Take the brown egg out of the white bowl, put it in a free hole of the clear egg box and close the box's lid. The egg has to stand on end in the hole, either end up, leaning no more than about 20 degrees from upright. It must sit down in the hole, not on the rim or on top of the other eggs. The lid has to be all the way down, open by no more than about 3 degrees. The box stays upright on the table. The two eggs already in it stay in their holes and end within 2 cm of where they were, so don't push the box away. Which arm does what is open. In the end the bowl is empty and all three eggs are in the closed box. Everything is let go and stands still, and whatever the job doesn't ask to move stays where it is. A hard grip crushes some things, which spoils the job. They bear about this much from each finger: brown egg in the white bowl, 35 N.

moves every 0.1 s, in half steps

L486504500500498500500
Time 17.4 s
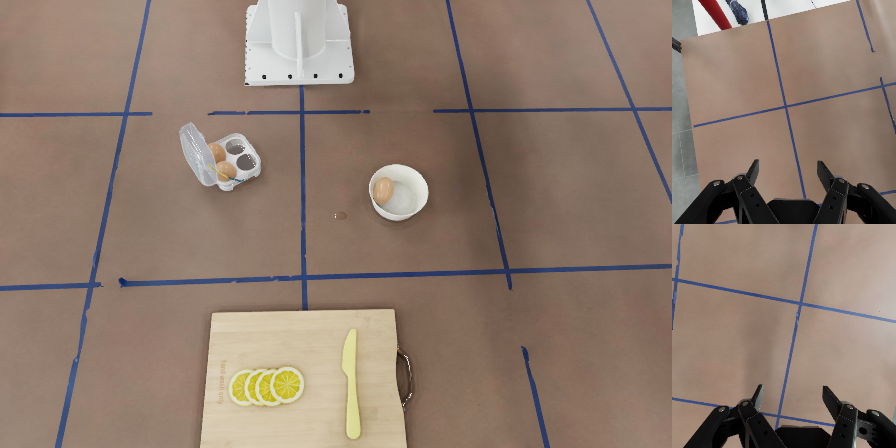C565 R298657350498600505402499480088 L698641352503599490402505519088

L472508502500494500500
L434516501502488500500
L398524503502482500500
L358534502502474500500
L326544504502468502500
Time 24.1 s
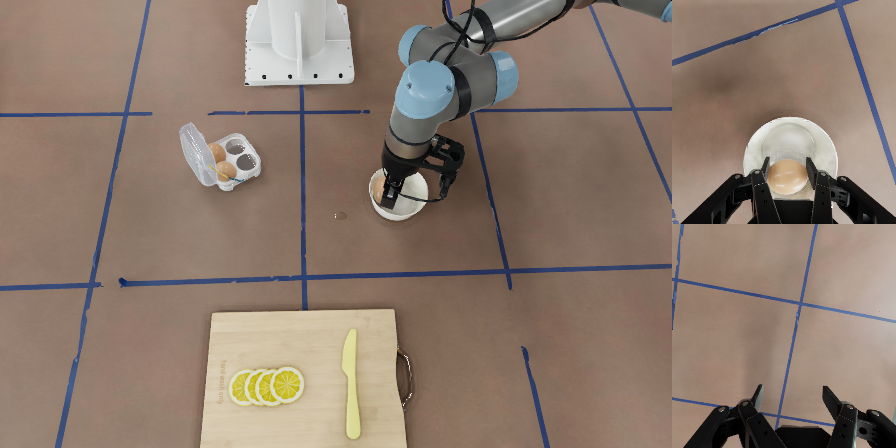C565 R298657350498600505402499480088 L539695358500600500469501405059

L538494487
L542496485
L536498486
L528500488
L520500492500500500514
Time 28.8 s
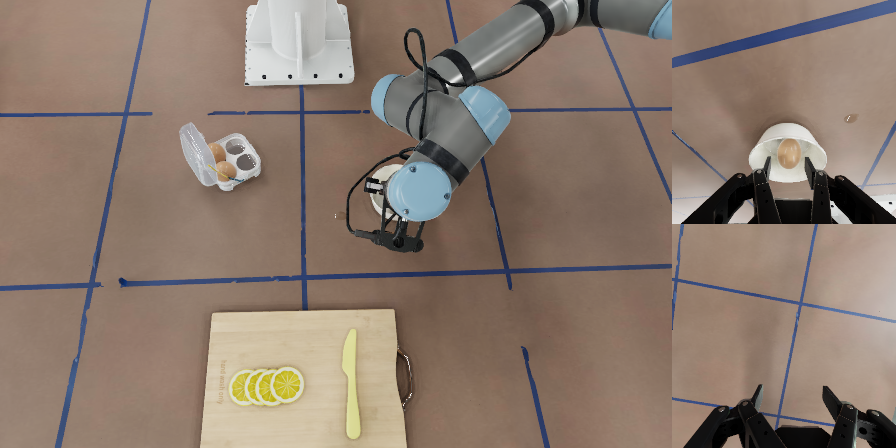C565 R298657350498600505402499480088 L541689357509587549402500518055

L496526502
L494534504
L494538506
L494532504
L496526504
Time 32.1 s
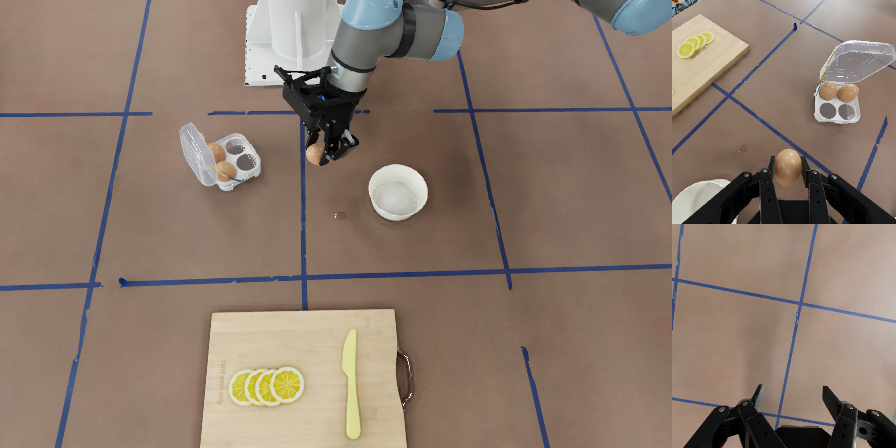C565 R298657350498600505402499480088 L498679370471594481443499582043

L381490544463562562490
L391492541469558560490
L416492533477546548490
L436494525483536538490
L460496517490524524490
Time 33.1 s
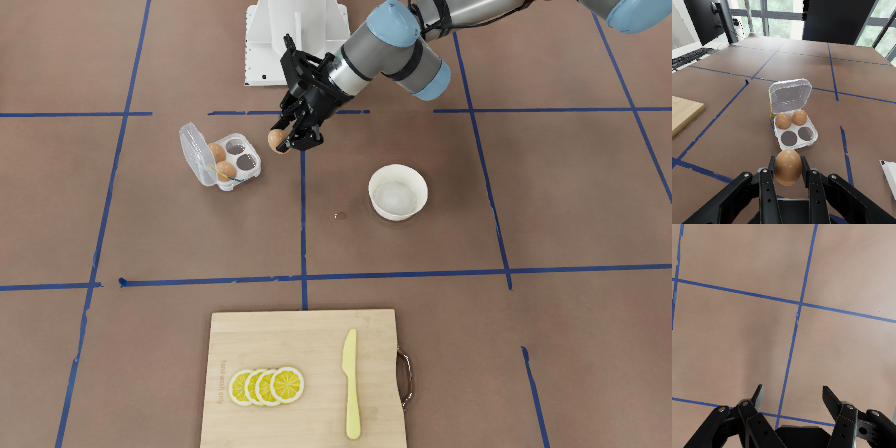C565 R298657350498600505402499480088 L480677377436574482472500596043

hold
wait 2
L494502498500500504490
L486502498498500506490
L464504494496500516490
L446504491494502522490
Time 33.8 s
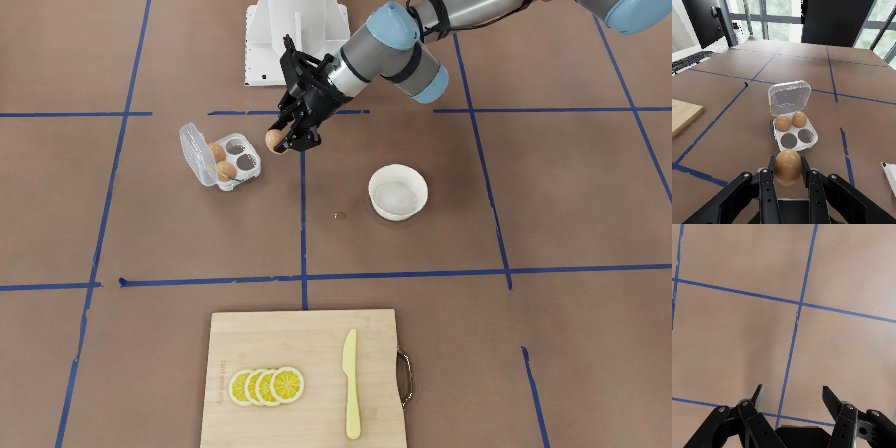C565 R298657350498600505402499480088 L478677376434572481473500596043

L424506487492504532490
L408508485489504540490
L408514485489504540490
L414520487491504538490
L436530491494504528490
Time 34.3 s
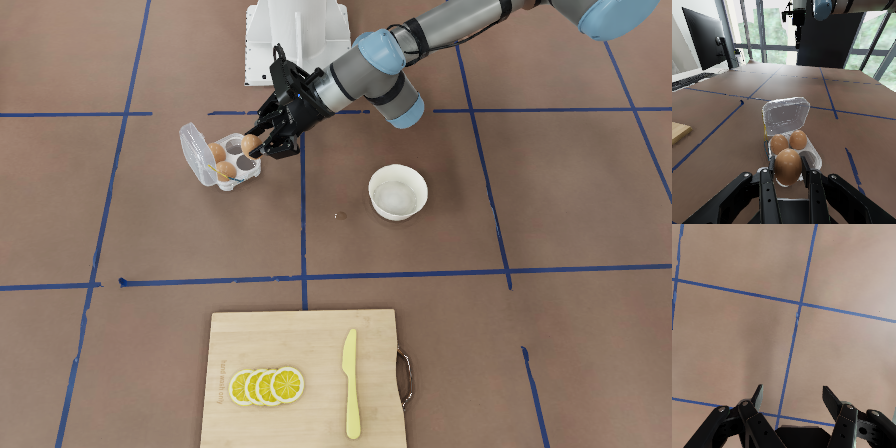C565 R298657350498600505402499480088 L465679374421558480475500597043

L456538493496502520490
L474542496498502512490
L486544498500500506490
L492538500
L496532500
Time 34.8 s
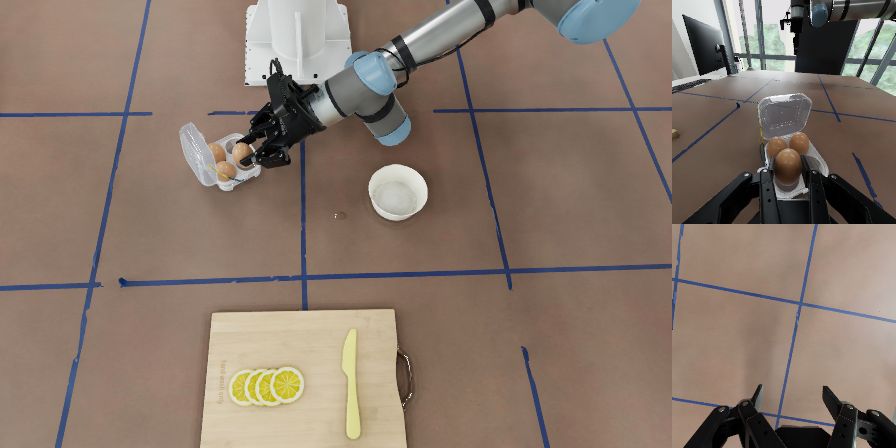C565 R298657350498600505402499480088 L461685373417552480476500597043

L498524500
L500518500
L500510500
L500506500
L500504500500500500514
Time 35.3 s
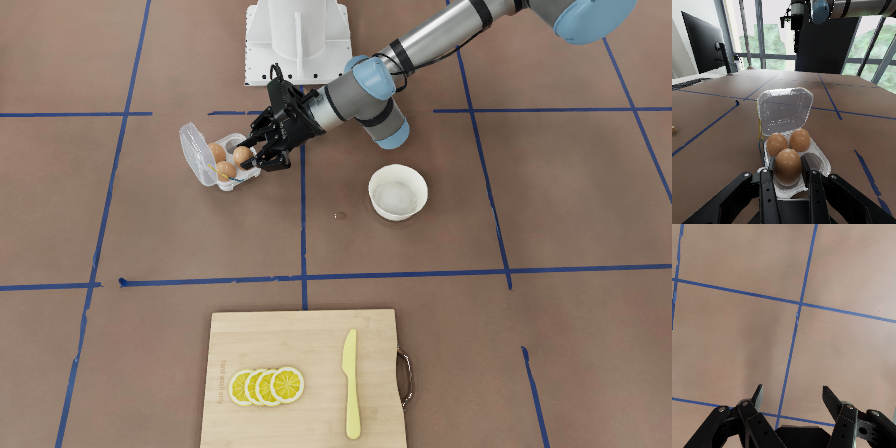C565 R298657350498600505402499480088 L461688373417552480476500597043

L500502502500500500513
L498500502500500500513
L498500502500500500513
L500500500500500500506
hold
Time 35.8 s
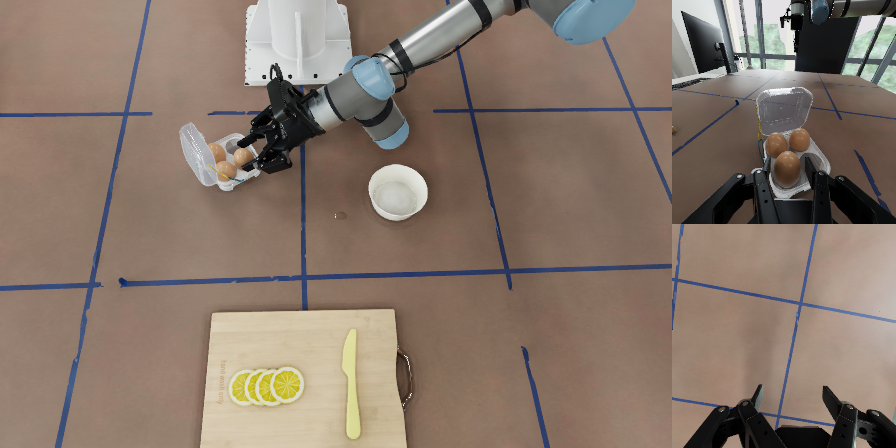C565 R298657350498600505402499480088 L461688374417552480476500597056

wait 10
L502494500
L502486500500500498500
L504468502502500492500
L506450504502500488500
L504428506508500478493
L500410506512500472493
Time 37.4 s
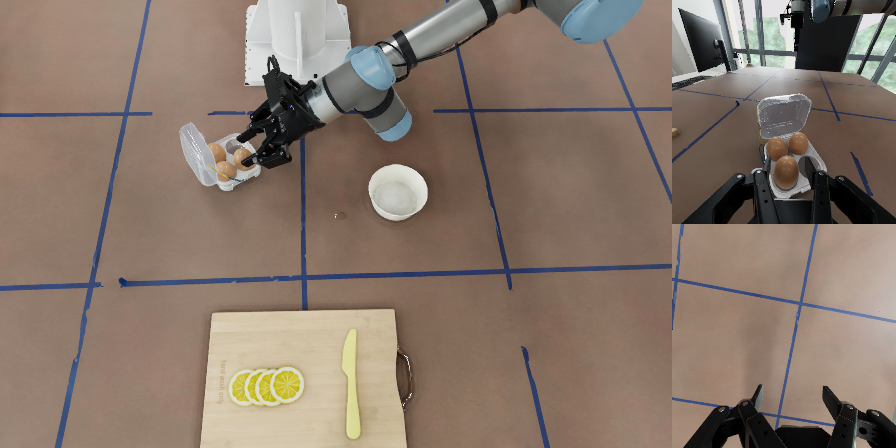C565 R298657350498600505402499480088 L461683374420557481476499597056

L486392504525502458478
L476380504533502448478
L460372499543506439466
L448366495549508431466
L432380485551510429470
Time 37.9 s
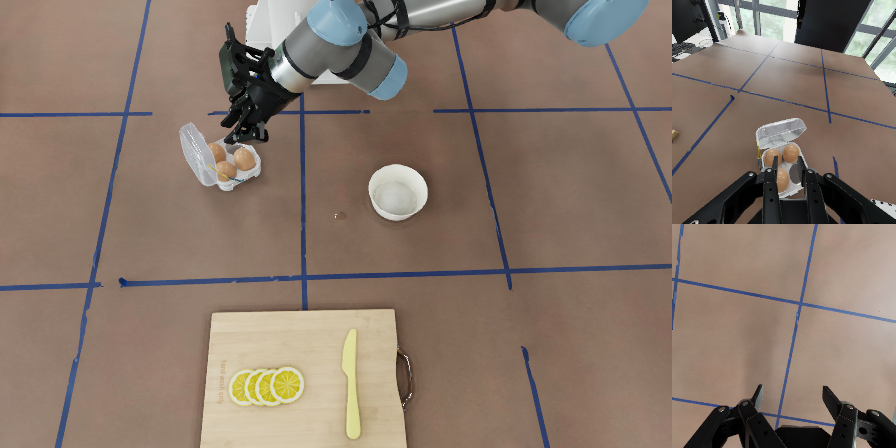C565 R298657350498600505402499480088 L456666374439579494477489597027

L420392473549512427472
L403422457543512431484
L391448443537514432489
L393476439529512442500
L399498439523512448500
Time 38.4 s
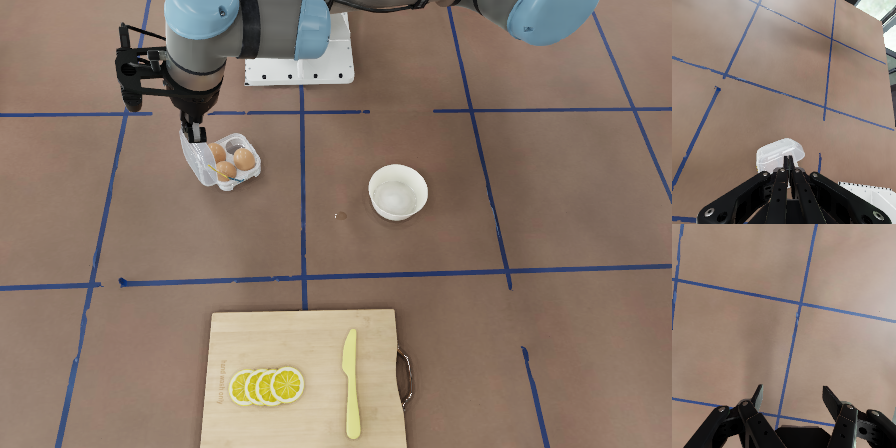C565 R298657350498600505402499480088 L442657367471594516477477595004

L425522453517510462500
L446542467512508472500
L478550488508504484500
L502556502504502492496
L524546520502502496514
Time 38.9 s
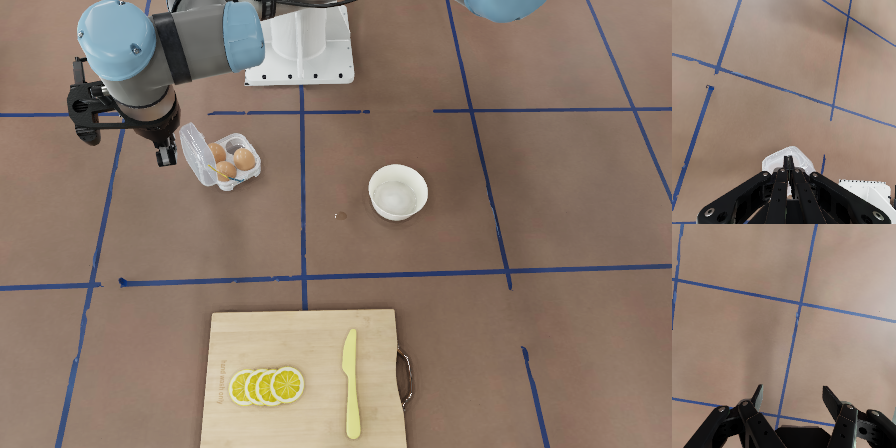C565 R298657350498600505402499480088 L435663362485596522476475594004

L542538535
L557530545
L567520551
L571516553500500500490
L573518555500500500486
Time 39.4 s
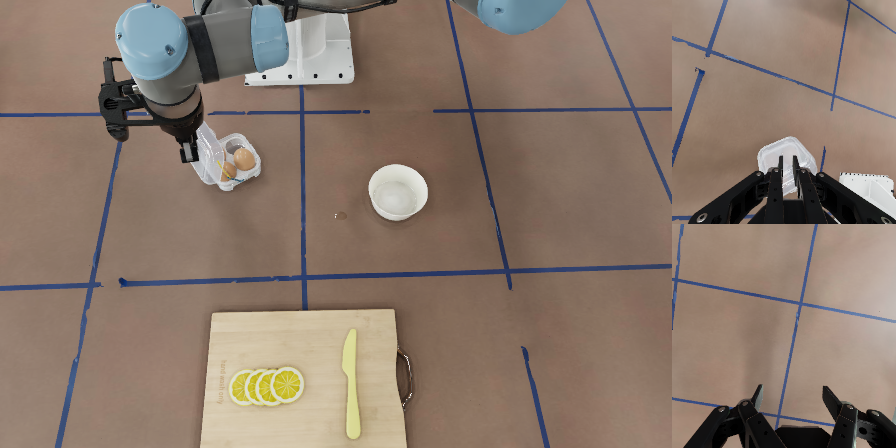C565 R298657350498600505402499480088 L444667367486596523477474594018

L573524555500500500486
L573530553500500500486
L569542551
L565550549
L555554543
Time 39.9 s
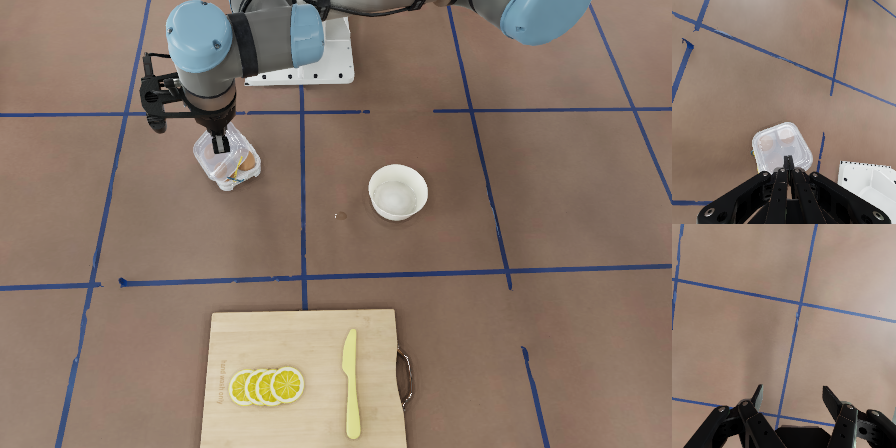C565 R298657350498600505402499480088 L455672375486596523476474594004

L548554537
L536546528
L526538522
L516524516
L508516512
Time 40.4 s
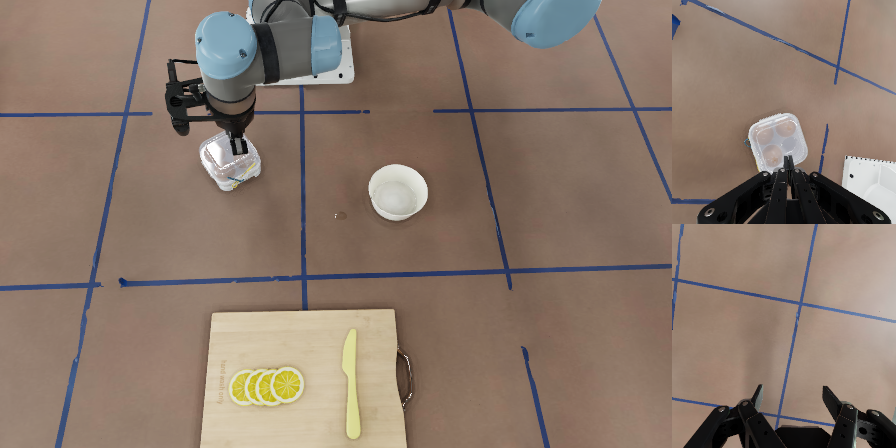C565 R298657350498600505402499480088 L460678378486596523476475594004

L504508508
L500504506
L500502506
L498502506
L498500504
L498500504
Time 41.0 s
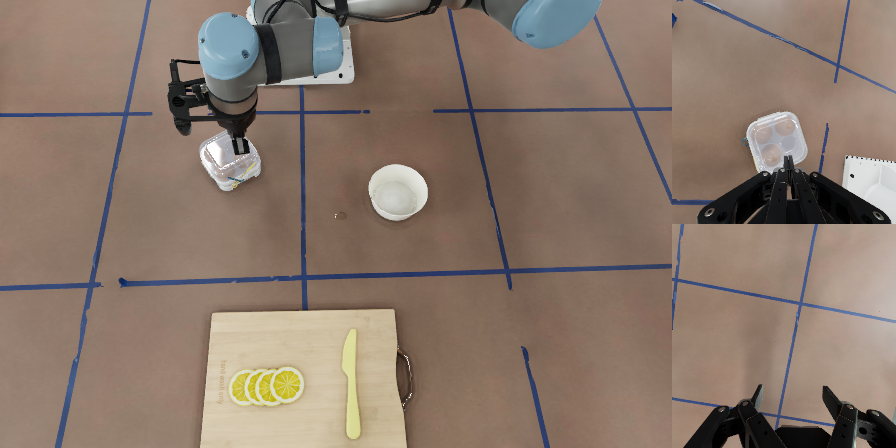C565 R298657350498600505402499480088 L460679379486596523477474594004

hold
L500496500
L500492500
L504482500
L506474502498500502496
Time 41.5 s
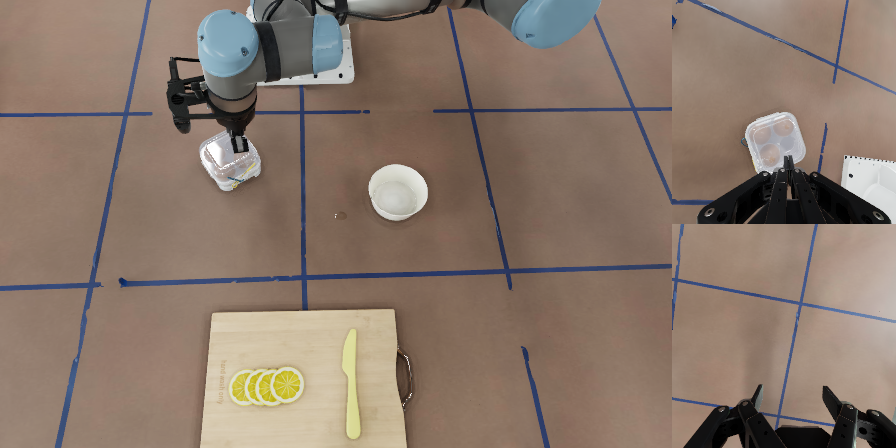C565 R298657350498600505402499480088 L460678379485596523477474594004

L518458508494498508514
L530444514490496514514
L548432527482492526535
L564422537476490534538
L567422543471490538540
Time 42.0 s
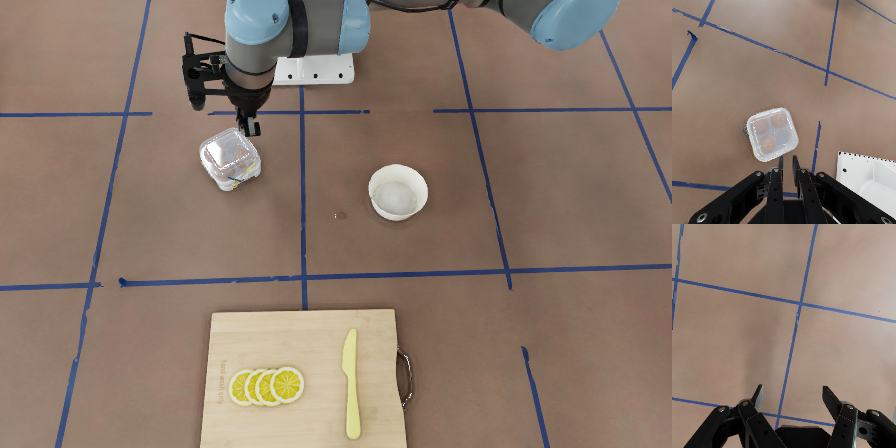C565 R298657350498600505402499480088 L465670382476596515477479595025

L569422545471492538536
L560434537476494532528
L548448529482494526521
L532464518488496518509
L520478510494498510506
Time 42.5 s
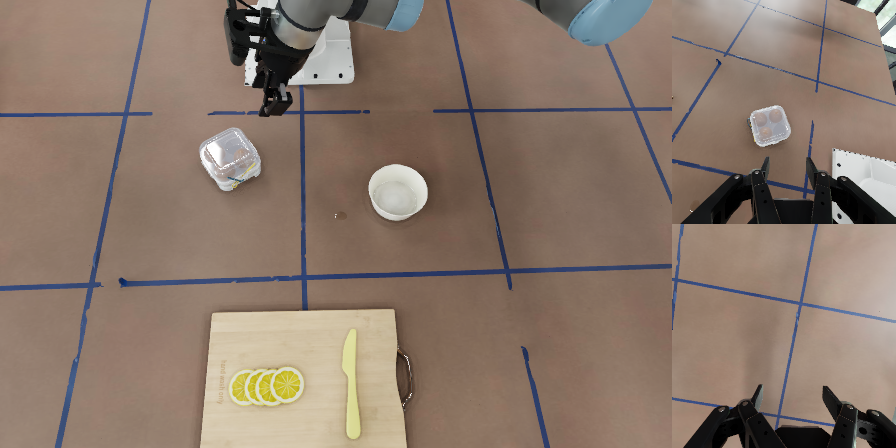C565 R298657350498600505402499480088 L473661388461592503476486596060

L510488506496498506500
L504494502
hold
hold
hold
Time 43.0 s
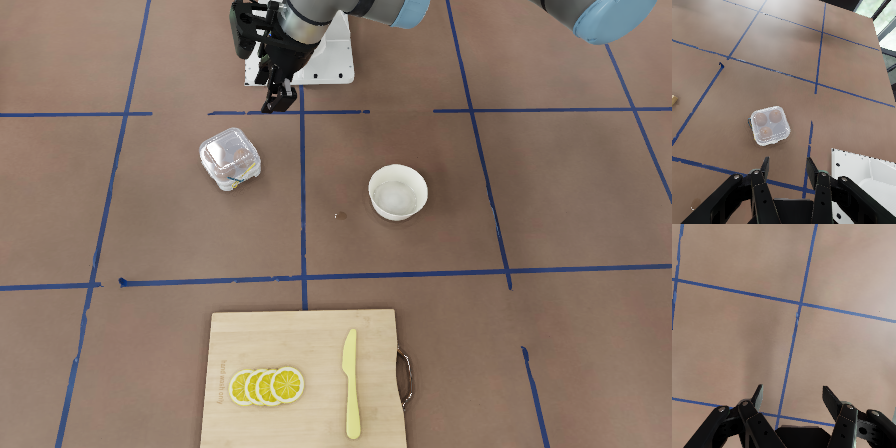C565 R298657350498600505402499480088 L474660388459591502476487596060

hold
hold
hold
hold
hold
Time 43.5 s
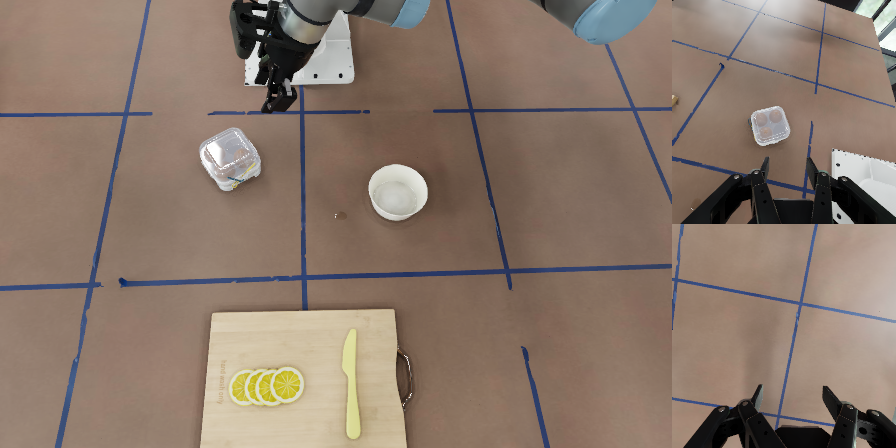C565 R298657350498600505402499480088 L474660388459591502476487596060

hold
hold
hold
hold
hold
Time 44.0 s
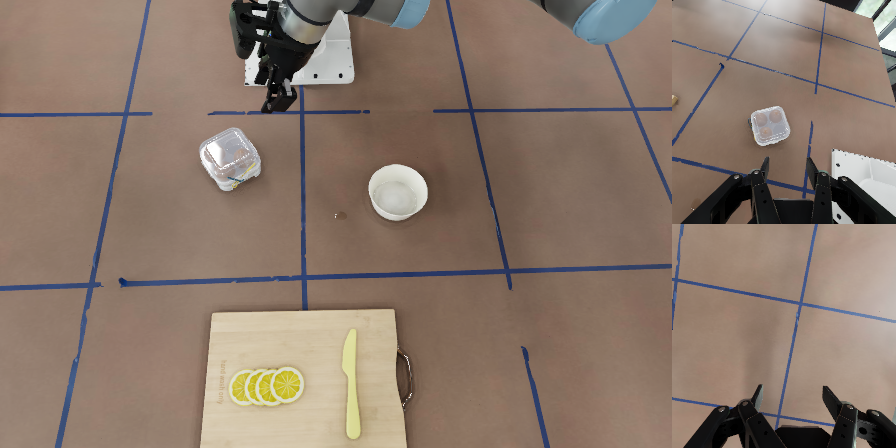C565 R298657350498600505402499480088 L474660388459591502476487596060

done
